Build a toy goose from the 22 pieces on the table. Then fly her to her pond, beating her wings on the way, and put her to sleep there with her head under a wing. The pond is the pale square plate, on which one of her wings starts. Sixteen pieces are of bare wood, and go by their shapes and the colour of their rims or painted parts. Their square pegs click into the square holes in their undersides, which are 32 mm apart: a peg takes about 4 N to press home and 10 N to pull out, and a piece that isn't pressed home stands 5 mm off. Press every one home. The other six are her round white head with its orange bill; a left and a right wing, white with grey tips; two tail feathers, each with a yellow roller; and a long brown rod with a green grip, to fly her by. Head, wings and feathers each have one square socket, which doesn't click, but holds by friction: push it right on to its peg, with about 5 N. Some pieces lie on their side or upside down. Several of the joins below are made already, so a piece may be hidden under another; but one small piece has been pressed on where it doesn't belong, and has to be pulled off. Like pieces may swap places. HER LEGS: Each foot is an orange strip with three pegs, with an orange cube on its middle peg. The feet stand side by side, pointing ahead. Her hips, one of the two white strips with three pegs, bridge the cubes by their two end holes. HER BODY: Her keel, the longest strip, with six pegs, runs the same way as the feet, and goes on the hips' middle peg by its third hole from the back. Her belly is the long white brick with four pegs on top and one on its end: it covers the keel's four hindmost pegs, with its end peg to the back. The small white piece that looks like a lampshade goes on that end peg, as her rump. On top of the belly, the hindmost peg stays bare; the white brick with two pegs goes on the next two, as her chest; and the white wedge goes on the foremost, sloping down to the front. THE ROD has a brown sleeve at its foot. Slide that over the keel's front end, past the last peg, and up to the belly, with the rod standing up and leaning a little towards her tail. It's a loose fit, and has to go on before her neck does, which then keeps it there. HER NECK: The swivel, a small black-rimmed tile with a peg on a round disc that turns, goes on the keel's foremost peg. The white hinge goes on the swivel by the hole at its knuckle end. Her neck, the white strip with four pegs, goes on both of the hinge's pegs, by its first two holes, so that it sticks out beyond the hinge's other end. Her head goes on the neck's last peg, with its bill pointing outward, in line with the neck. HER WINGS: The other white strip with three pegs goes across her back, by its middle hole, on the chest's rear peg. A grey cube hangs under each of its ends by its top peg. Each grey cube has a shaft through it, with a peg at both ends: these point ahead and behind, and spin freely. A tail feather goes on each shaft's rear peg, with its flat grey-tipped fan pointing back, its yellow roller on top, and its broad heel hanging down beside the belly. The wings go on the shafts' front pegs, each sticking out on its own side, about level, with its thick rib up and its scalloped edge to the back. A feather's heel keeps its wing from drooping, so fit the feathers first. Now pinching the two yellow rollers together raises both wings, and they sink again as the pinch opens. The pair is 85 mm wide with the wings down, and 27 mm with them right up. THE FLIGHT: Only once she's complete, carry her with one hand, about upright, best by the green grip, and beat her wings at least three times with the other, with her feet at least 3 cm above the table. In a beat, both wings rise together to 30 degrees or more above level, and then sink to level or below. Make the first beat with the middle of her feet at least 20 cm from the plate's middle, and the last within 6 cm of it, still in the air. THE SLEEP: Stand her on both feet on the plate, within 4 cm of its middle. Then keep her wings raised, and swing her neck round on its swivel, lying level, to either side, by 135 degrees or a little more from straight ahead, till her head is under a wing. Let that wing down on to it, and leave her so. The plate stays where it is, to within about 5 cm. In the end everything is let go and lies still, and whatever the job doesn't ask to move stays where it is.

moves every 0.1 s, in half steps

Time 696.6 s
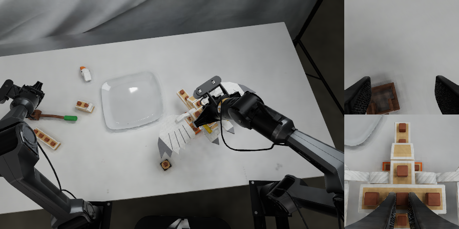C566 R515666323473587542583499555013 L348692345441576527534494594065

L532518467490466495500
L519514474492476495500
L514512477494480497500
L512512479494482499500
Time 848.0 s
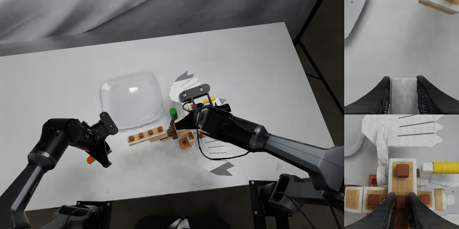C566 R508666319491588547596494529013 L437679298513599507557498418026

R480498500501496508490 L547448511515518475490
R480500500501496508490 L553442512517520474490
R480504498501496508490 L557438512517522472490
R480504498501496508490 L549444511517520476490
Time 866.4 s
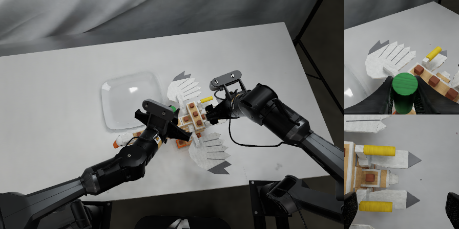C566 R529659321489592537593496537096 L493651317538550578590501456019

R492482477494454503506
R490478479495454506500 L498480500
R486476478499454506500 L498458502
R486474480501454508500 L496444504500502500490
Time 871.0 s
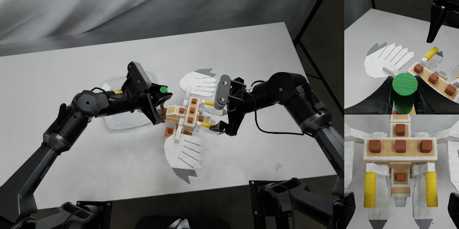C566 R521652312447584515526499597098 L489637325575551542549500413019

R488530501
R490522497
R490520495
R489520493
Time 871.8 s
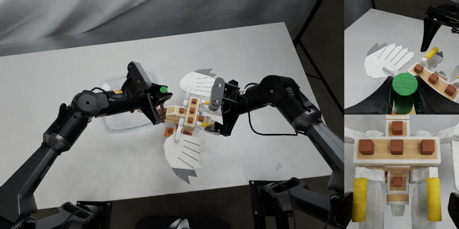C566 R519657314447584514526500597092 L489637325575551542549500413019

R495510491498498500460
R497508492498498500460
R499508492498498500465
R499508492498498500477
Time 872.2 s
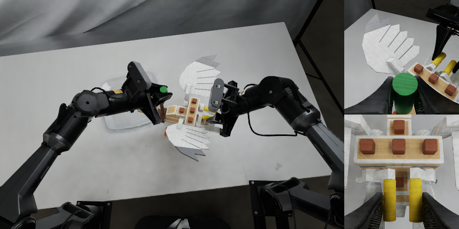C566 R519658313447584514525500597035 L489637325575551542549500413019

R499506494498498500491
R498502496
hold
hold
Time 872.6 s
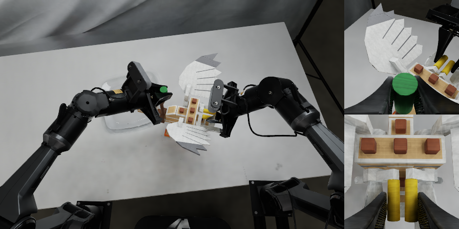C566 R518658313447584514525500597031 L489637325575551542549500413019

hold
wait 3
R498502498500500502540
R498502498500500502540
R498500500500500502540
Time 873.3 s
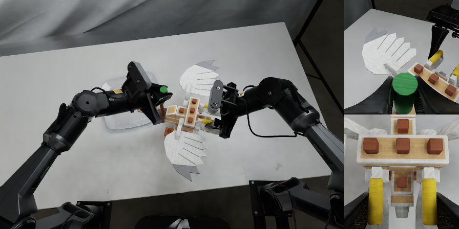C566 R518659312446583513525501597070 L489637325575551542549500413019

R500498502500500500535
R500498502500500500523
R500498502500500500509
R498496504 L498502502
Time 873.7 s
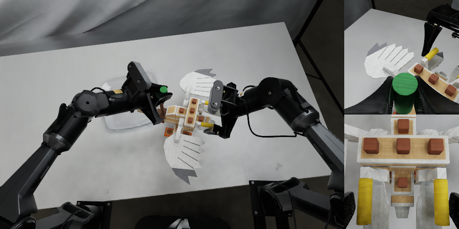C566 R518659312446583513524501597098 L489637325575551542549500413019

R495496508502500502500 L496500502
R489494511 L489500505
R484494514 L485500508
R473492523503498506500 L472498517500498498490
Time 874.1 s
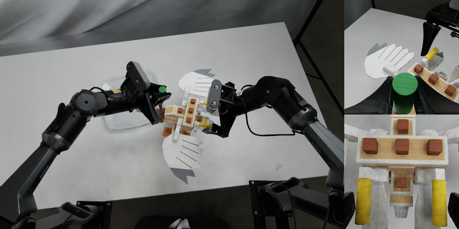C566 R517659313446583512524502597098 L488637325575552542548500413019

R464490532505498509500 L463496524
R447488545507496511500 L448496533500494496490
R436488551507494513500 L439496540500494496490
R432488555506494515500 L435498543500492496490
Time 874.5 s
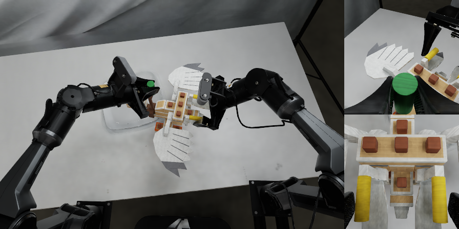C566 R509658319441580511521502598098 L479637330574551545552501414019

R436488553507494513500 L439498542498494496490
R447488545507494511500 L452498533498496496490
R456488536505496509500 L463498526
R463488530505496509500 L470498521496500496490
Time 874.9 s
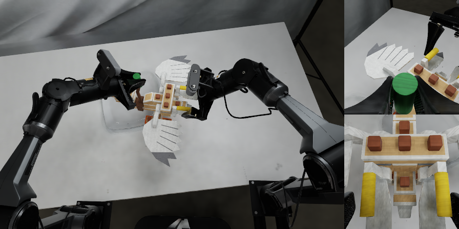C566 R501658326437577510518501598098 L470636336572550549555502417019

R467488527505498509500 L474500517496500496490
R471490523505498507500 L480500514
R478490520504498504500 L485500510
R480490518 L487500511498500496490
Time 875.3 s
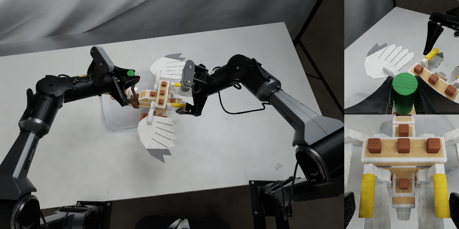C566 R497658329435575510516501599098 L466637339571550549556501417019

R482490516504498504500 L489498509
R483492512 L489498509
R483492512504498504500 L489498509497500494490
R487492511 L493500507497500494490
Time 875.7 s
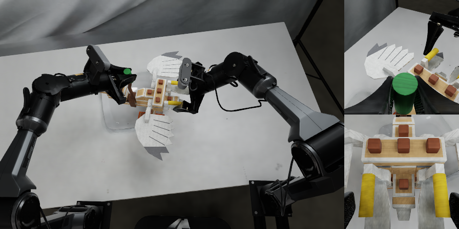C566 R494658330433574510515501599098 L463636340571550550557501418019

R491492509 L498500504496500496490
R495492508
R495492506
R495492506
R495492506
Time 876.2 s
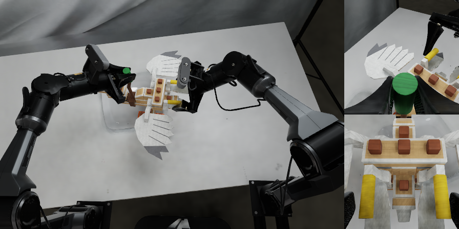C566 R494657331433574510515500599098 L463636340571550550557501418019

R498494504
R500496502
hold
hold
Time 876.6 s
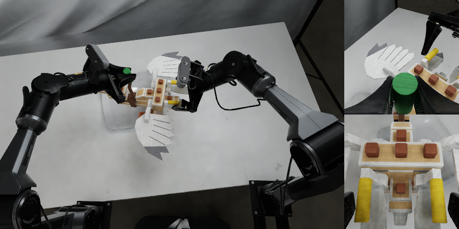C566 R494657331433573510515500599098 L463636340572549549557499418019

hold
hold
hold
R500504500500502504486
R500508500499502506486
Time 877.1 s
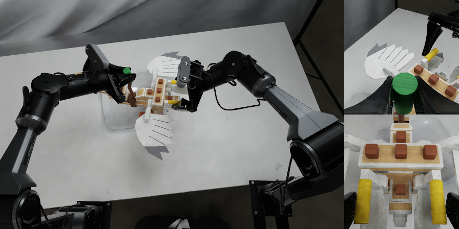C566 R493657331432572511515500599089 L463636340572549549557499418019

R500508500498502504460
R502508498498502502460
R504508498498502500460
R504508498498502500477
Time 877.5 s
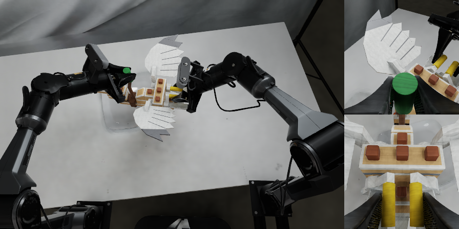C566 R493657331431571511515500599037 L463636340572549550557499418019

R504506498498500500490
R504506498
R504506498
R504504498
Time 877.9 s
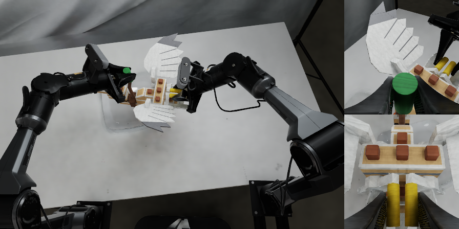C566 R493657331430571511515500599031 L463636340572549550557499418019

R504504498
R504504498
R502502498
hold
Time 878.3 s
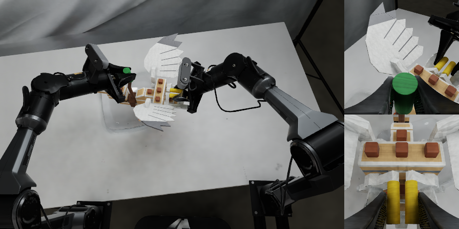C566 R493658331431571511516500599031 L463636340572549550557499418019

hold
hold
R502496500498500498540
R502492500498500496540
R498492502498498498540 L498500502
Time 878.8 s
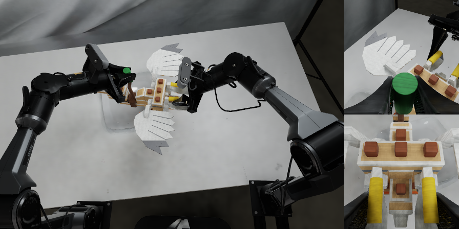C566 R493657331431572511516500599070 L463636340572549550557499418019

R492492499500496500535 L496500504
R485494504500496502522 L491500507
R481494510500496502509 L485500508
R468494517502496504500 L472500517502498498490
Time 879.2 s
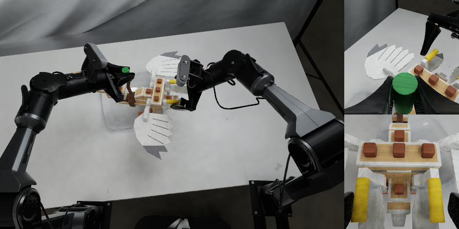C566 R492657333431572510515500599098 L462636341572549550557499418019

R459492522501494506500 L463498522
R444490532501492510500 L448496533502494496490
R431488541503492512500 L439494540500494496490
R425488544502490514500 L435492543501494494490
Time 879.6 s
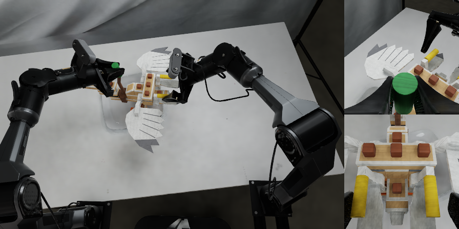C566 R485656340428568509513500599098 L453637347570549552560499420019

R429488541503490512500 L439494540503494494490
R442490530501492510500 L452494531503496494490
R451490523501492508500 L461494524
R458490516499494508500 L470494519500498496490
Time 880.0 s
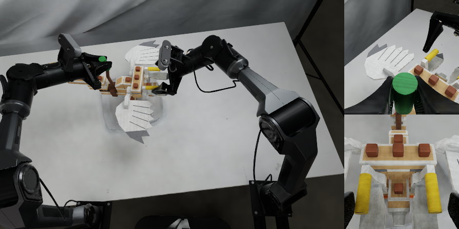C566 R477656346424564508510499599098 L443637352569547555563499422019

R460490514499494508500 L476494516
R467492509499494506500 L481494512
R471492507500494504500 L485494508500500496490
R474492503500496504500 L487494507
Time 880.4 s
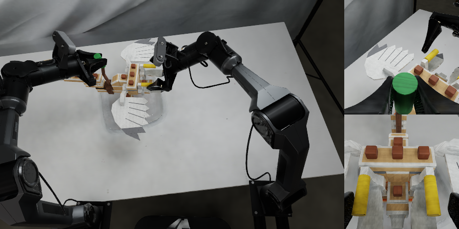C566 R473656349422562507508499600098 L440637355569547556563499423019

R475492503 L487496507500498496490
R476494501498496504500 L487494509
R475492503498496504500 L487494509
R480494500 L491494507
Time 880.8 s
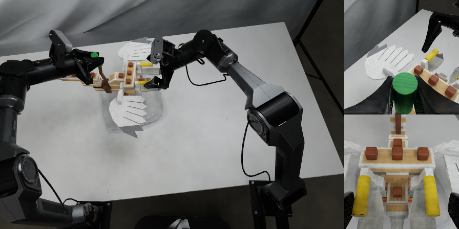C566 R470655351421561506507499600098 L437637356568547557564499424019

R486494497 L498494502
R489494493 L502494498
R491494491 L504494498
R491494493 L504494498
R491494493 L504494498
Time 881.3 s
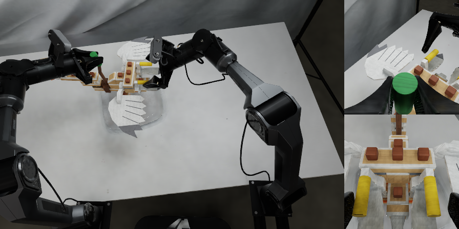C566 R470655351421561506507500600098 L437637356568546557564499423019

R491494493 L502496498
R494498495
hold
hold
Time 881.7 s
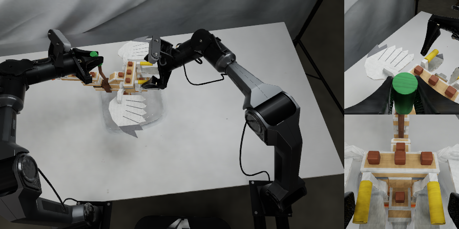C566 R469655350421561505506500600098 L437636356569546556564498423019

hold
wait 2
R500504498502500502486
R500508496500502502486
R500508496500502502460
